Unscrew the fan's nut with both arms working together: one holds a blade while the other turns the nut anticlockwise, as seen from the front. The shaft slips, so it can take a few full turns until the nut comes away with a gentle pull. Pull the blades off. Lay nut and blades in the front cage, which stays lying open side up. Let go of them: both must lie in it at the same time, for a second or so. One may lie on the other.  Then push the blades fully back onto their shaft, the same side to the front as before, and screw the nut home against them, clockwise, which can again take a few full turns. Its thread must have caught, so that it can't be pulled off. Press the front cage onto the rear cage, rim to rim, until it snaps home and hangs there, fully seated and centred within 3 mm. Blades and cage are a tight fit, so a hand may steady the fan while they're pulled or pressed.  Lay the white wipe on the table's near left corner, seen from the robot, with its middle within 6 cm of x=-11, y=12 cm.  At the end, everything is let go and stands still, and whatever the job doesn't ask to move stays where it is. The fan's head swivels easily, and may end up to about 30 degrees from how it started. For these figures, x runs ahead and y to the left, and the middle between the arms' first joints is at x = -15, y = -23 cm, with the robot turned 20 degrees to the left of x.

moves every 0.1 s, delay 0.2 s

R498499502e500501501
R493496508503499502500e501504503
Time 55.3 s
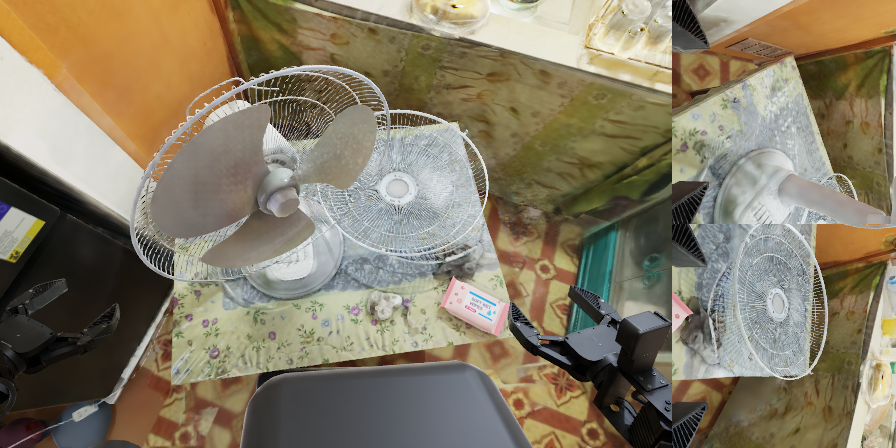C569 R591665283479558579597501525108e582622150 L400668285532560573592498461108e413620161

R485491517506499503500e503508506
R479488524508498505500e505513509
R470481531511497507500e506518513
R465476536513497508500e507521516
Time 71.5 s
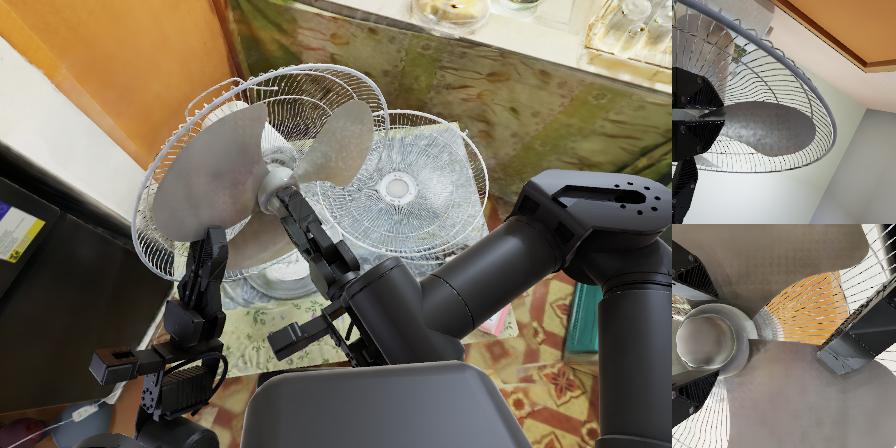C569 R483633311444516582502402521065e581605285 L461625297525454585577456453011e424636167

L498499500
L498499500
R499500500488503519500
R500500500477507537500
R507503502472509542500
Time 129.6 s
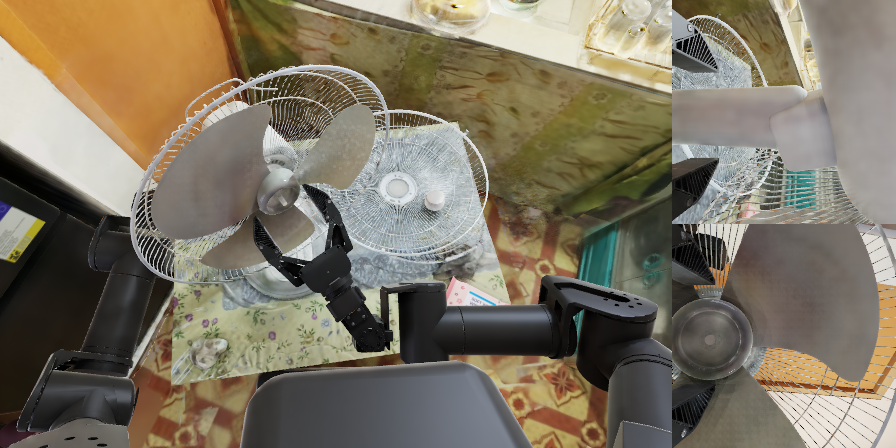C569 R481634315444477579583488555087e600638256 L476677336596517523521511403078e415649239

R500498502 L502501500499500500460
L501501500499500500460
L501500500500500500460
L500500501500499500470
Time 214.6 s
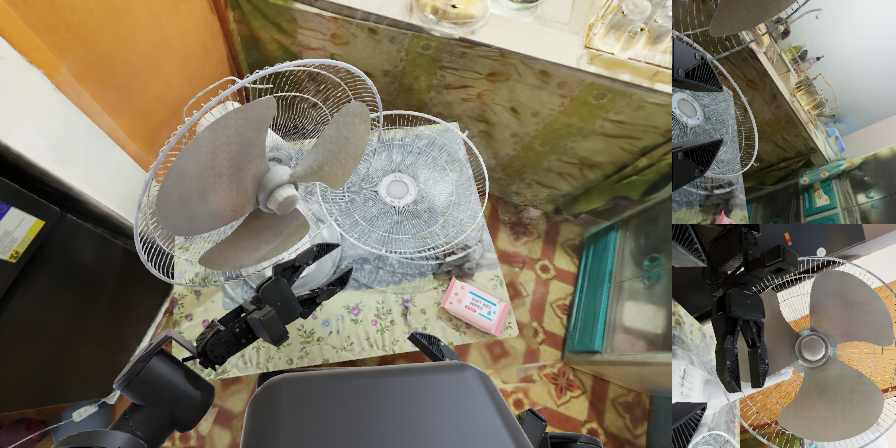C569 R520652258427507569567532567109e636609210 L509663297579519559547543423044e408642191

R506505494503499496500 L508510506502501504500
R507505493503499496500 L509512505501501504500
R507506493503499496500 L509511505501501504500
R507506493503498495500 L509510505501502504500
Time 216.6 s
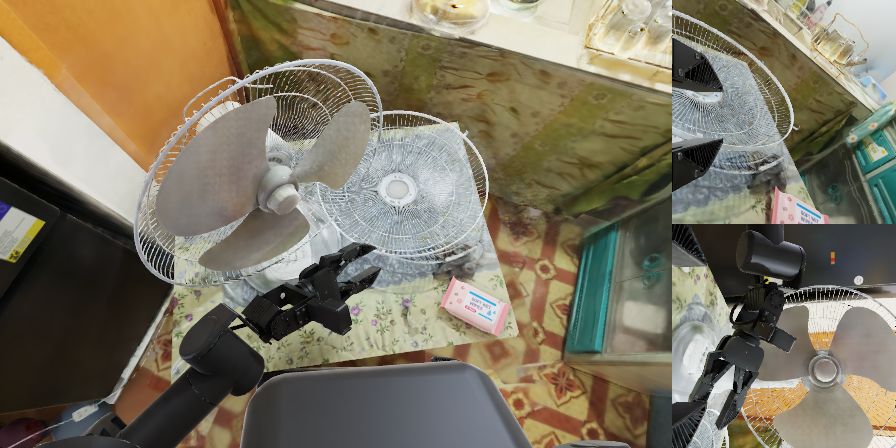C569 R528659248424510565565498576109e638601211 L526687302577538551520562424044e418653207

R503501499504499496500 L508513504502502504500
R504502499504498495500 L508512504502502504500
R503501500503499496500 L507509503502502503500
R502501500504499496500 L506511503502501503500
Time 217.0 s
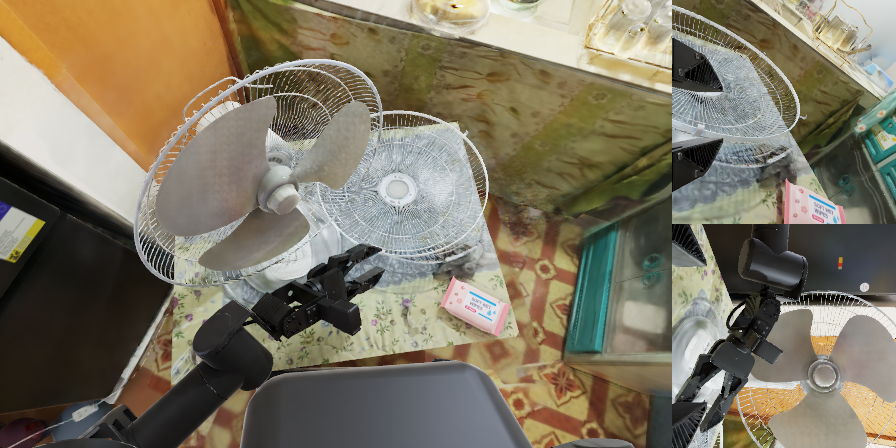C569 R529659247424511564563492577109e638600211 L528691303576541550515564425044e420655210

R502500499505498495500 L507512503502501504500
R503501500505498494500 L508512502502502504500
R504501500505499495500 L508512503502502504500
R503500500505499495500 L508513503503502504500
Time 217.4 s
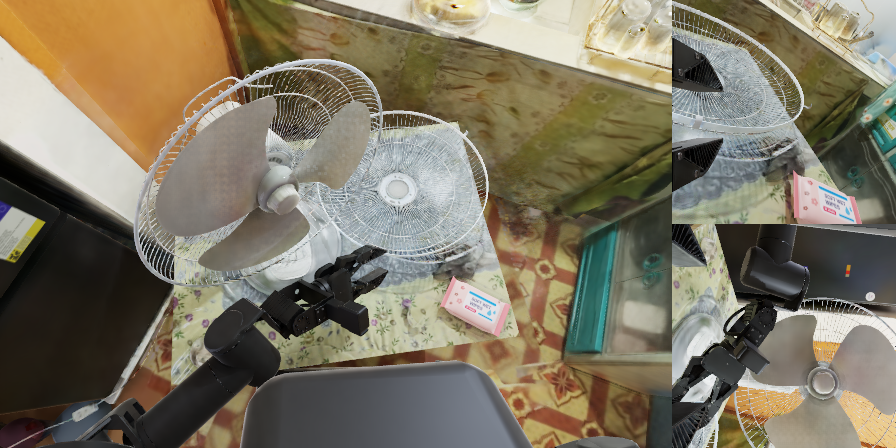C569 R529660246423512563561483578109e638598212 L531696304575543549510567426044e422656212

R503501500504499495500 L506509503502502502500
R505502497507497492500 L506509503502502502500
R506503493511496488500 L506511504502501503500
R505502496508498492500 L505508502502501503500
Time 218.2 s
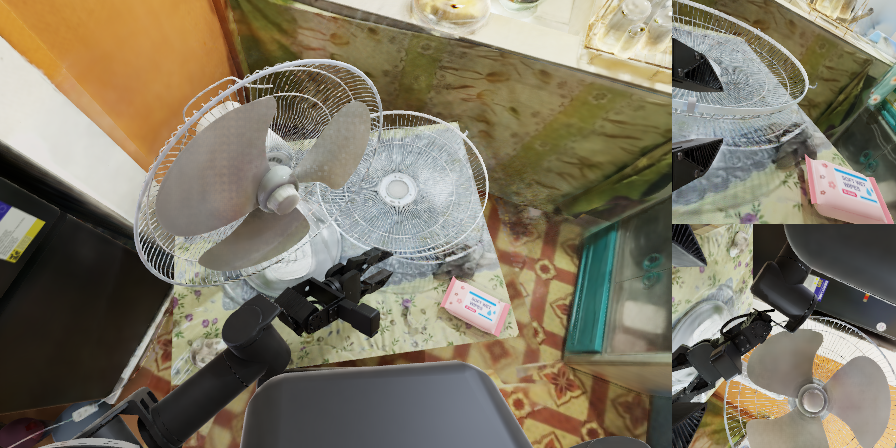C569 R533662242422515561549454574109e639593213 L534703304574547548502570429044e425657216

R508506489505498493500 L500499502
R508505490505498494500
R507506490504498495500
R507506492504499495500
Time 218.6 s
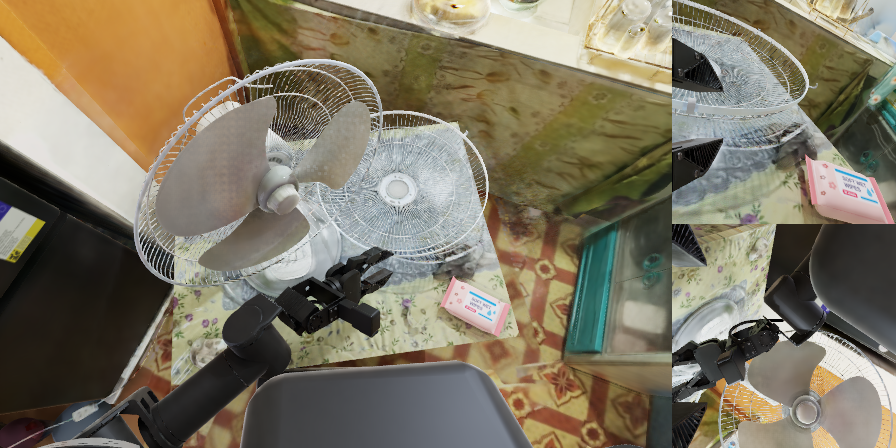C569 R535664238421516559542444571109e639591213 L534703305574547548502571429044e425657216

R505504494502499496500
R505504494502499497500
R505504494502499497500
R505504494502499497500
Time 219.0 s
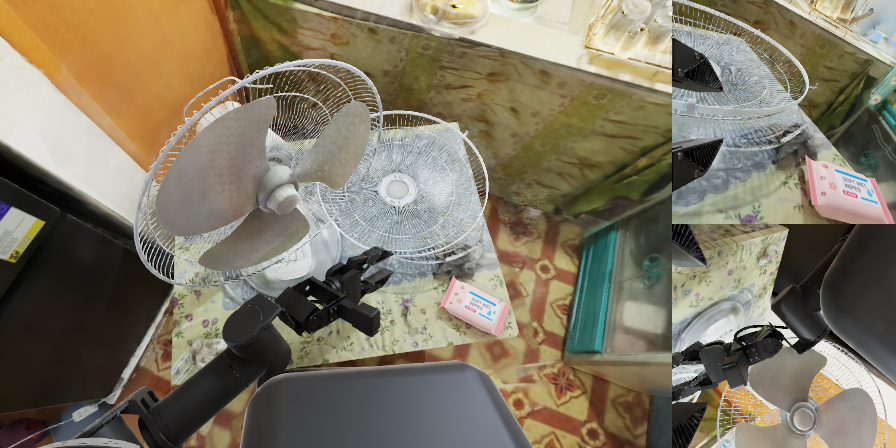C569 R537665236421517559539439569109e639590213 L534703305574547549502571429044e425657216

R505503495502499497500
R505504495502499497500
R505503495502499497500
R504503496
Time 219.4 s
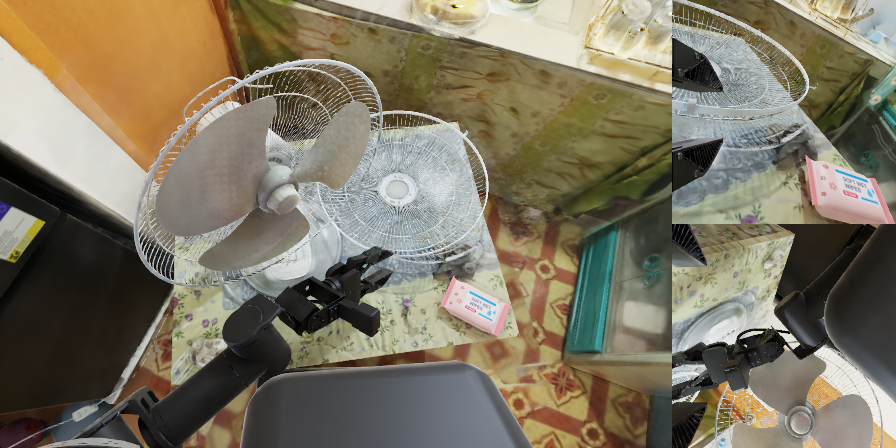C569 R538666234421518558536436568109e639590213 L534703305574547549502571429044e425657216

R504503496501499498500
R504503496
R504503496501500498500
R504503496502500498500
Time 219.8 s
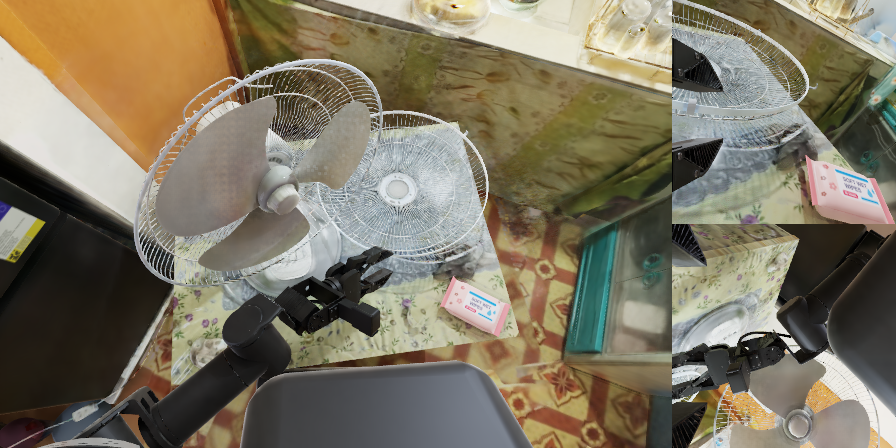C569 R539667233421518558534434567109e639590213 L534703305574547549502571429044e425657216

R503502496502499498500
R503502496
R503502496501499498500
R503503496
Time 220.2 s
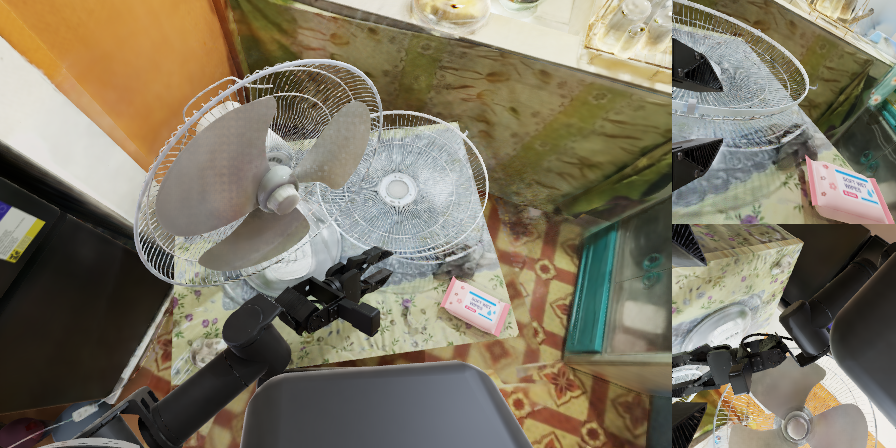C569 R540668231421519558532432566109e639590213 L534703305574547549502571429044e425657216

R503503496
R503502497
hold
hold
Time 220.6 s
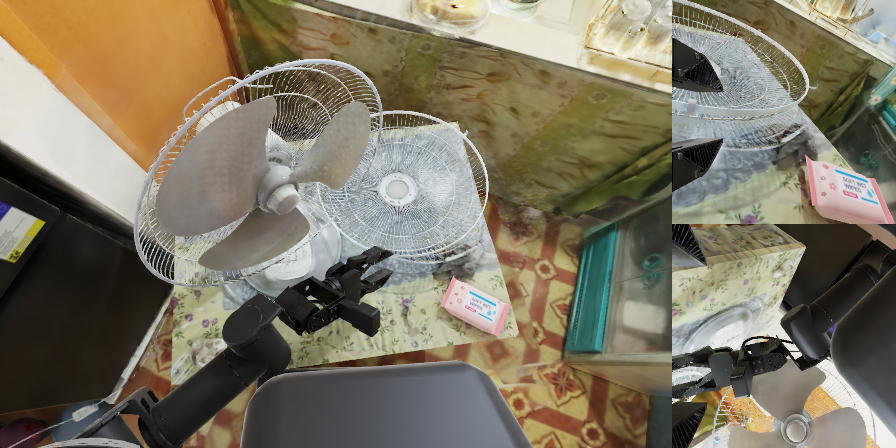C569 R541669230421519558531431566109e639590213 L534703305574547549502571429044e425657217

hold
L503502502
L507503503
L510506504
L511507505
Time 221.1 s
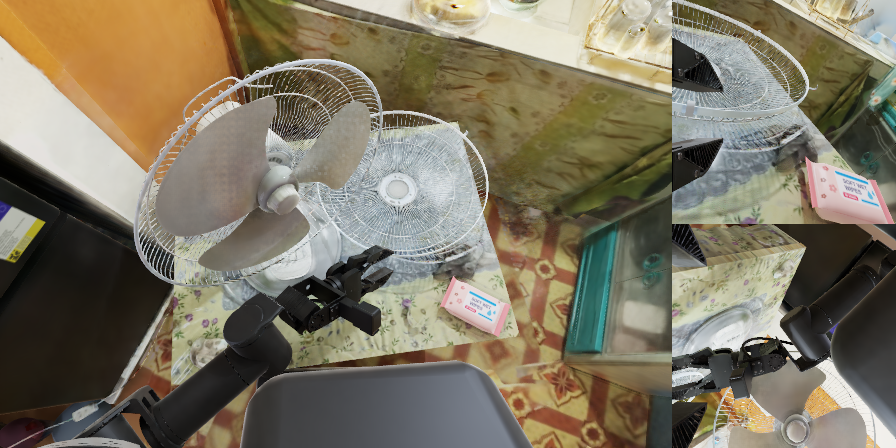C569 R541669230421519558531431566109e639590213 L535703306574546549502571429044e426658217

L510507505501500500500
L509505504
L508506503
L507505503
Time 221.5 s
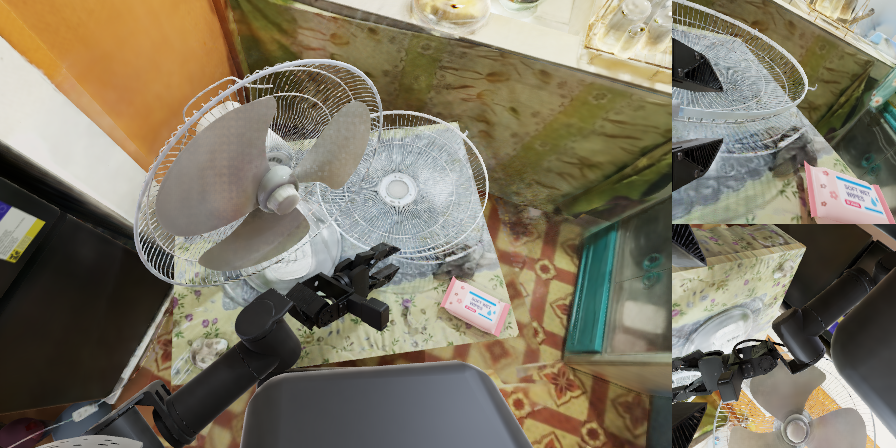C569 R541669230421519558531431566109e639590213 L539705308574546549502571430044e430659220

L506505502
L506505502
L506504502
L505504502
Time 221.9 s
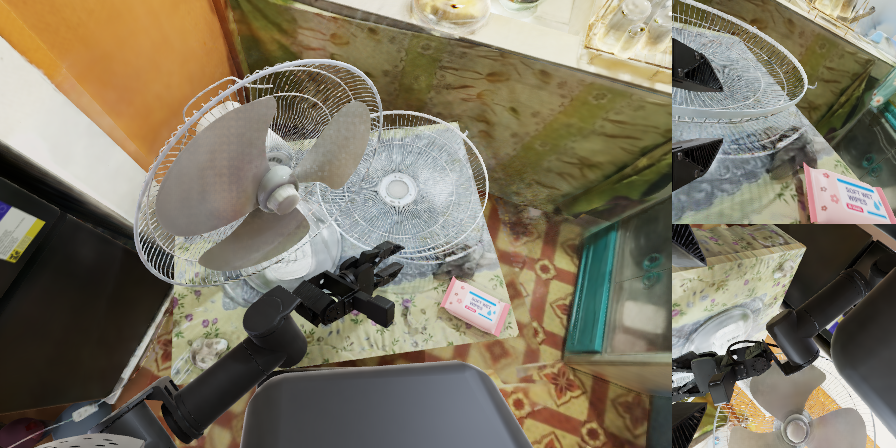C569 R541669230421519558531431566109e639590213 L542707310574546549502571430044e433660221

L505504502
L503503501
L503502501
L504503501
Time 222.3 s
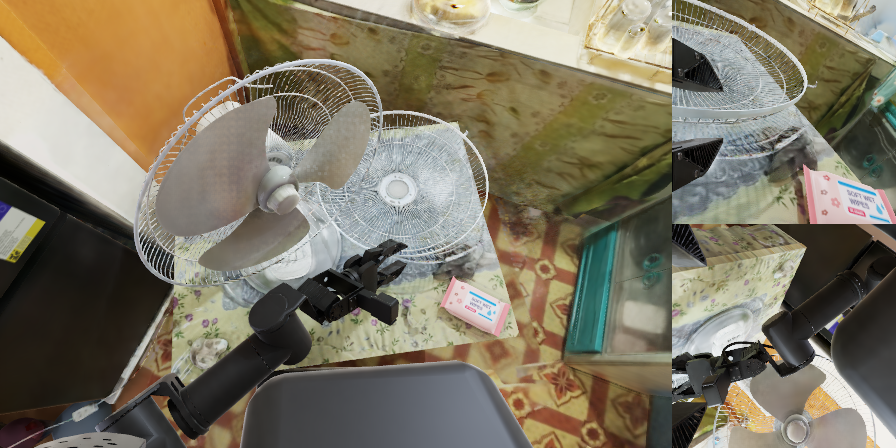C569 R541669230421519558531431566109e639590213 L544708311574546549502571430044e434660223

L504504501e499499508
L504504501e498499509
L502505501501500500500
L502505501
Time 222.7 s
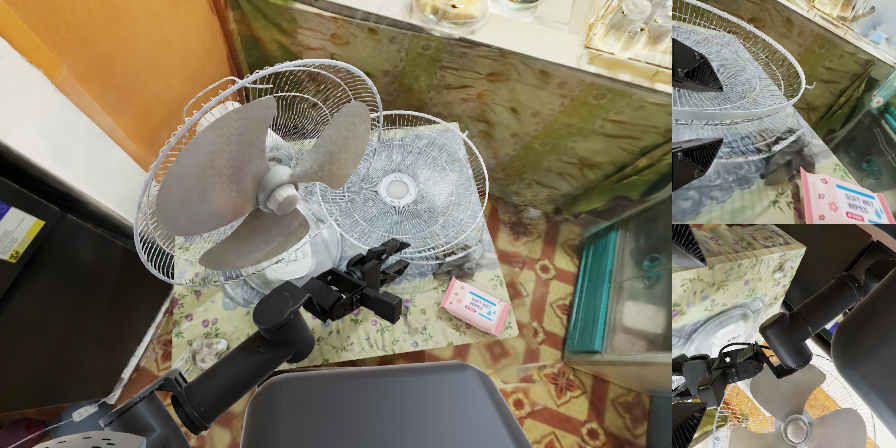C569 R541669230421519558531431566109e639590213 L545708312574546549503572430044e435660224

L503505500
L503502500
L503502500
L503503501
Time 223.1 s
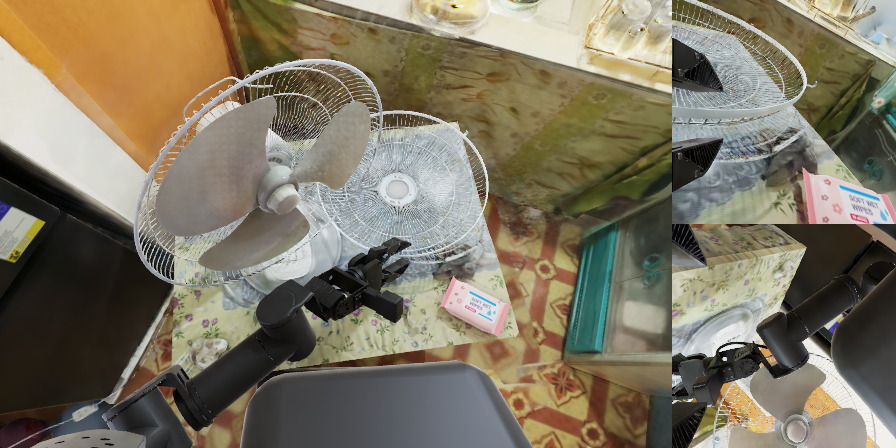C569 R541669230421519558531431566109e639590213 L546709312574545550503572431044e436660226

L503503501e499499509
L502502500500500500460e497498507
L499503499500501501460
L498503499500500501465
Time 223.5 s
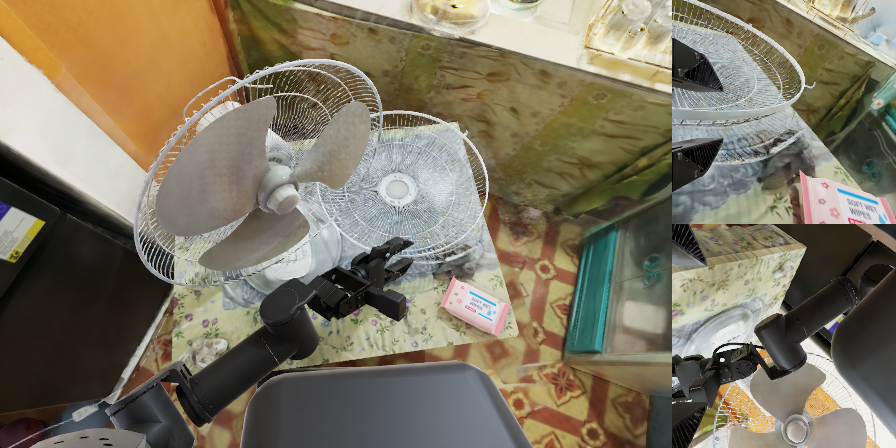C569 R541669230421519558531431566109e639590213 L548709313574545550503572431030e436660228

L498501501500500501476
L499501500500500500476
L499500500500500500476
hold
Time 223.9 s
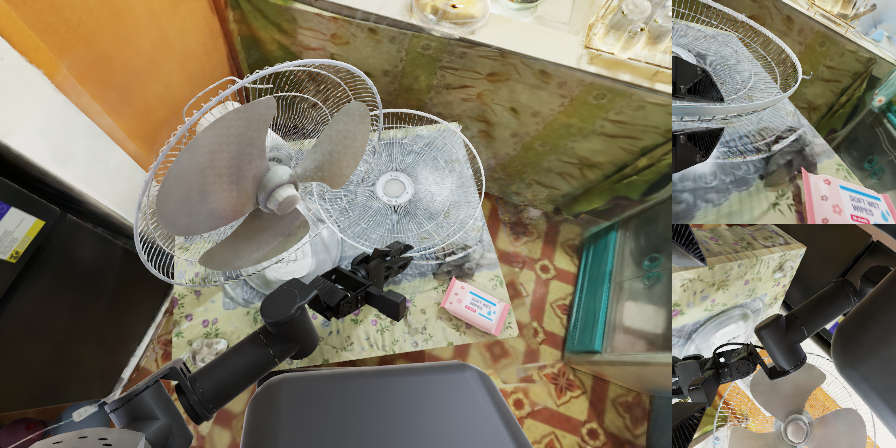C569 R541669230421519558531431566109e639590213 L547710313574545550503572430024e436660228

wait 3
L500497500
L500494500
L502488500
L503483501
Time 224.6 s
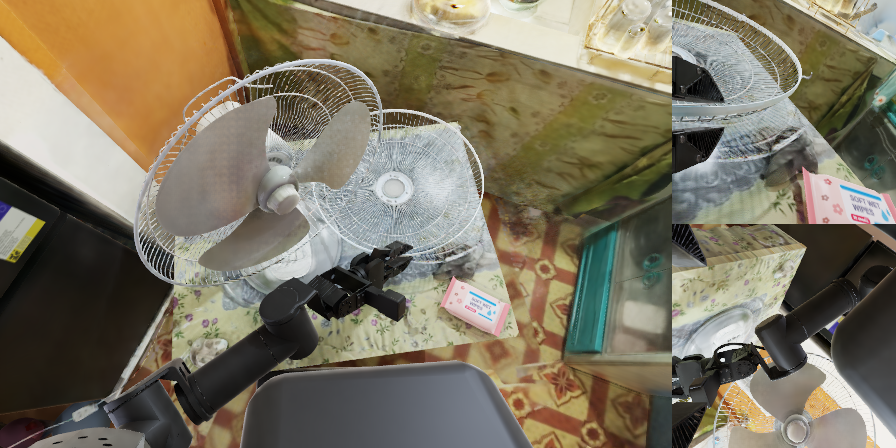C569 R541669230421519558531431566109e639590213 L547710312574546549502571430024e435660228

L504481501
L506484500501501498490
L510486498501501497490
L512485497501501497490
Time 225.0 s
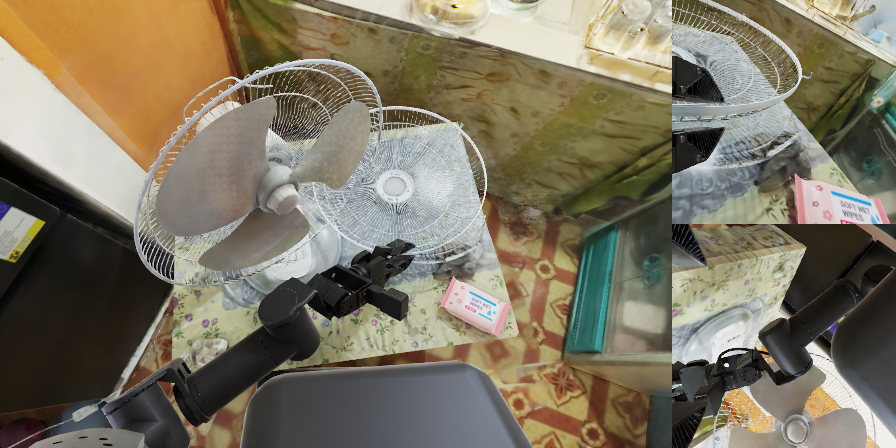C569 R541669230421519558531431566109e639590213 L548705312574546549502571430024e435660228

L514483497501502497490e501499507
L512486498500502497490e500499508
L512488499501501497490
L513489498501501497490
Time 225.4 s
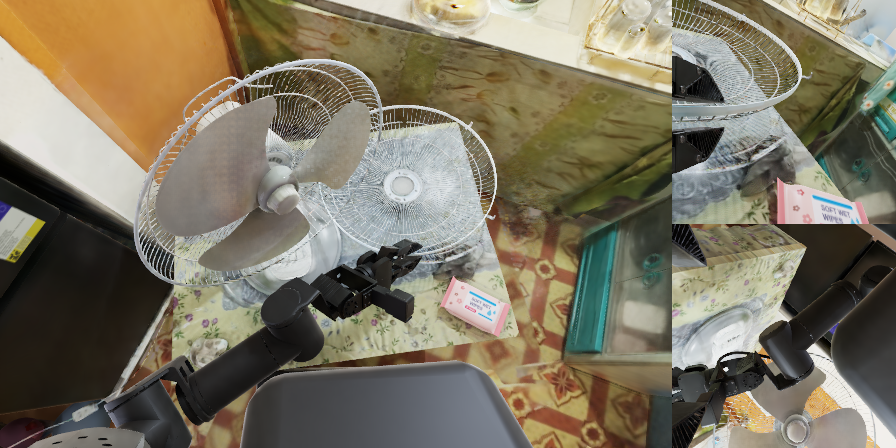C569 R541669230421519558531431566109e639590213 L551701311576544547503571429024e436660228

L517488496501502496490
L517489496500502496490
L516490497500501497490
L516489496500501497490
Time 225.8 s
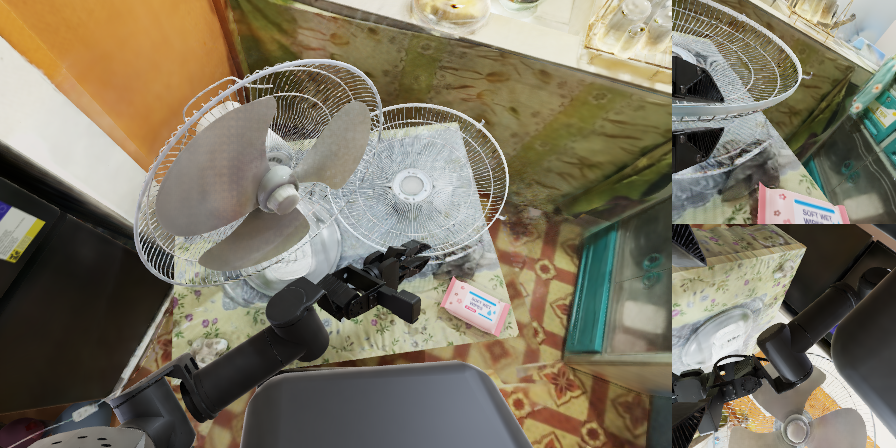C569 R541669230421519558531431566109e639590213 L556699309578542546504571429024e437660230

L515490497501502497490e504499509
L515490497500502496490e503498511
L515490497500501497490
L515490497500501497490
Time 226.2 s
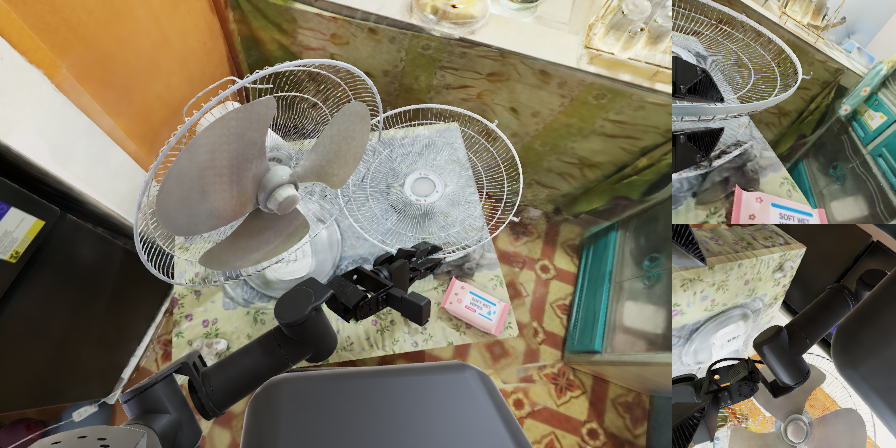C569 R541669230421519558531431566109e639590213 L561696307581539544506570429024e440660231

L517488496500502496490
L516489497500502496490
L516489497500501497490
L517488496500501497490e505498510
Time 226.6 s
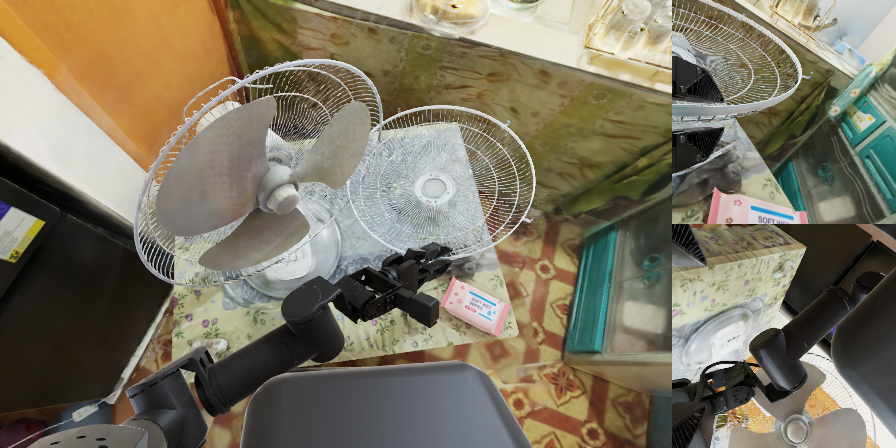C569 R541669230421519558531431566109e639590213 L566694306582537543507568427024e442660233

L516488496500501496490e503498512
L514488497500502497490
L513488497499501497490
L515485496499501496490
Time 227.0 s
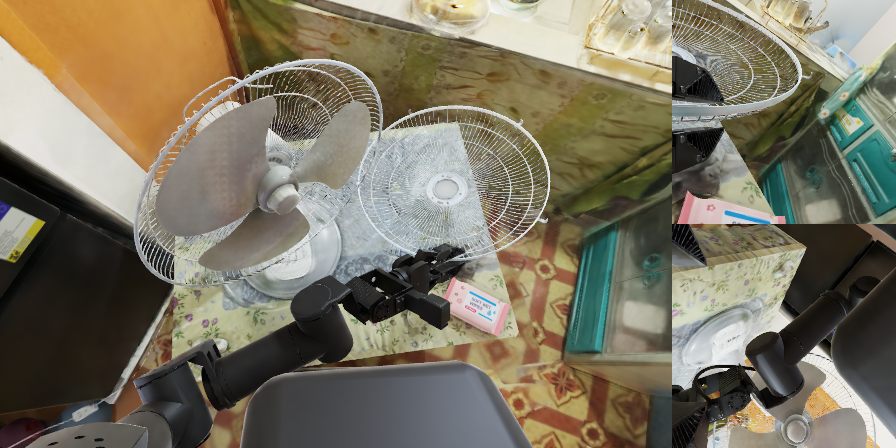C569 R541669230421519558531431566109e639590213 L571692304584535541508567426024e444660235

L515485495499501496490
L514486495499501497490e505498509
L515487495498501497490e505497510
L515484496499502496490
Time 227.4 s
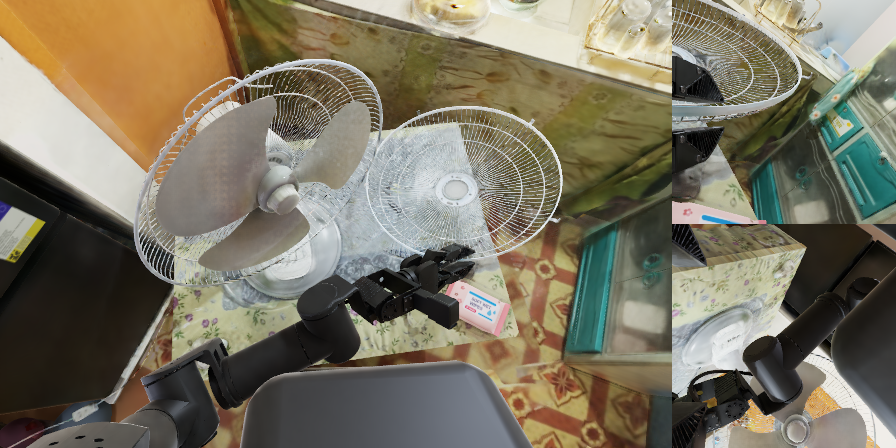C569 R541669230421519558531431566109e639590213 L576688302586533540510564424024e447660236

L514484497499501496490
L512484497499500497490
L511484497498500497490
L512481495497501496490e504497509
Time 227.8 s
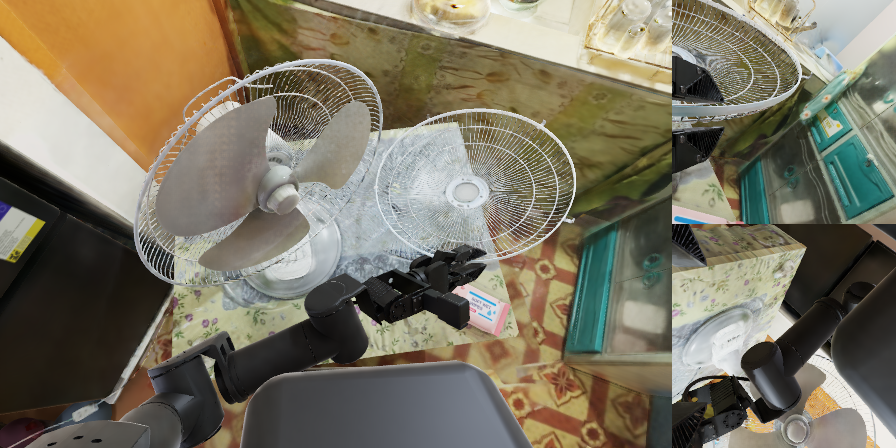C569 R541669230421519558531431566109e639590213 L580685302587532539512562423024e448659238

L512481495497501496490e503497511
L512481497499501497490
L512481497498500496490
L513480495497500496490
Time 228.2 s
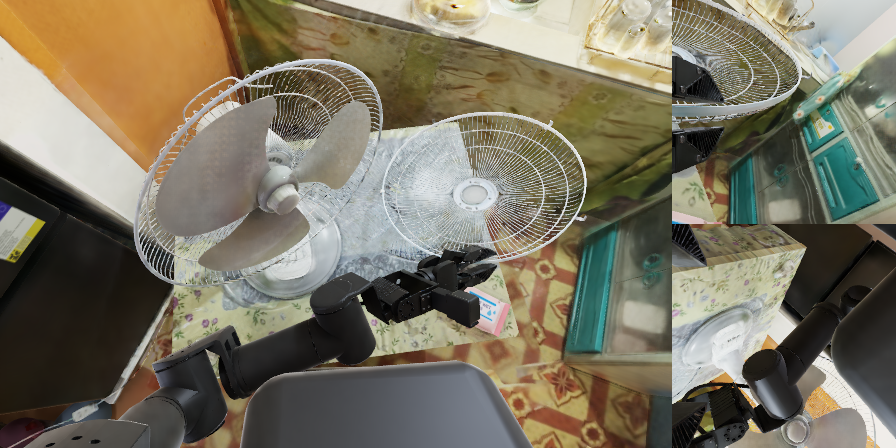C569 R541669230421519558531431566109e639590213 L583681300588531537513558419024e450659240

L510482496498500497490e504497508
L509482496498500496490e502496510
L507480497498500497490
L507480497497500497490
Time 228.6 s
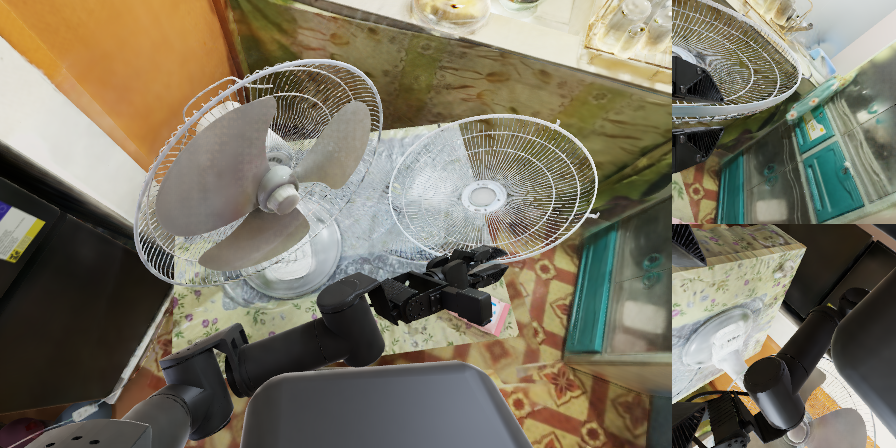C569 R541669230421519558531431566109e639590213 L587676298589529536516553417024e452658241

L509477496496500496490
L508478496496500496490
L508479496496500496490e503497509
L508479496496500496490e503496511
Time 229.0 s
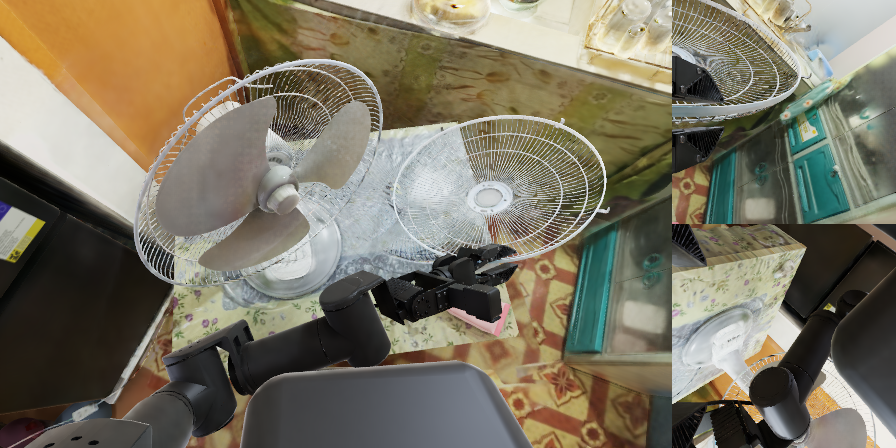C569 R541669230421519558531431566109e639590213 L588671297589529535518548414024e453658242

L506482498
L504482498498499497490
L503480497496499497490
L503477496496499496490e502497506
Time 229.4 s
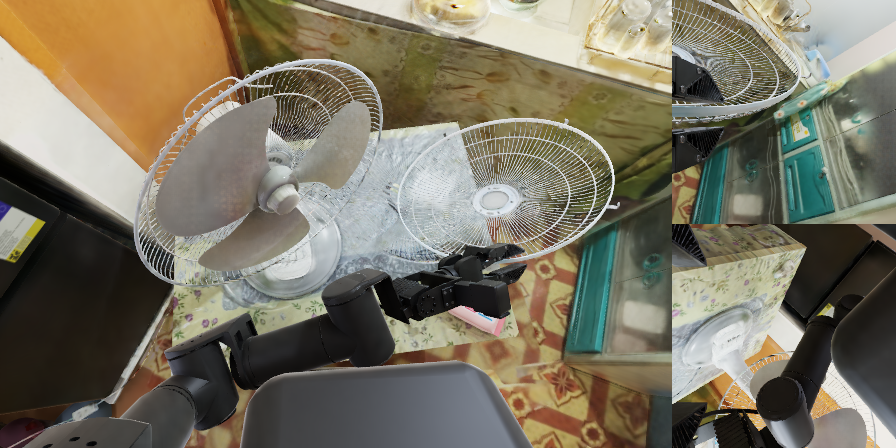C569 R541669230421519558531431566109e639590213 L589667296589529534520542412024e454657244

L503476497496499496490e502497509
L503477498497499497490
L503477498496499496490
L503478497496499496490
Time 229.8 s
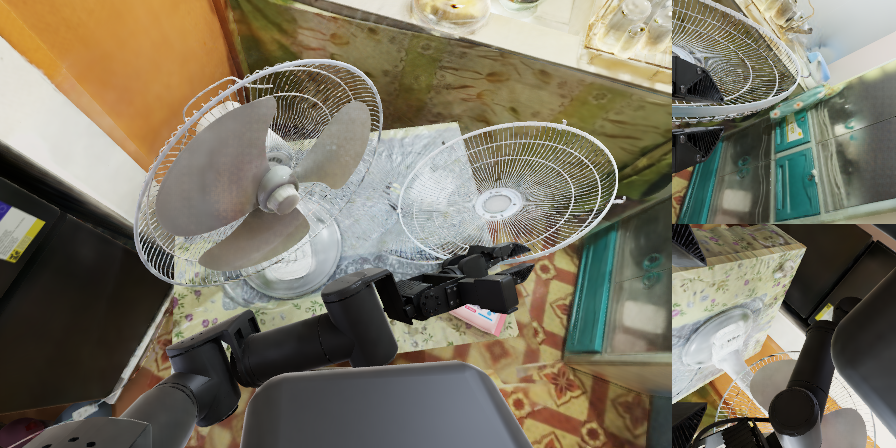C569 R541669230421519558531431566109e639590213 L590661295589529534523535409024e455657245

L501481497496499496490e502497506
L500479497495499496490e500497508
L498479499496499497490
L498477499496498497490
